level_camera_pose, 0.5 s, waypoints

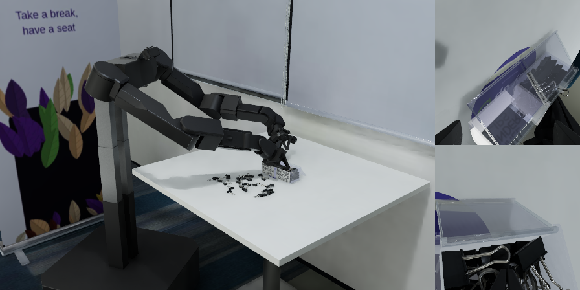R 291 750 1783, 74 66 12, 47 -38 -80, 1. L 293 744 1950, 13 56 -82, 50 -75 -44, 60. Camera 802, 0 34 94, 100 0 0
R573687696574566512547462420001 L573686738513556418550425456060

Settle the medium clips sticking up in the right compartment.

R573688695573567511547462420001 L573686738513556418550425456061
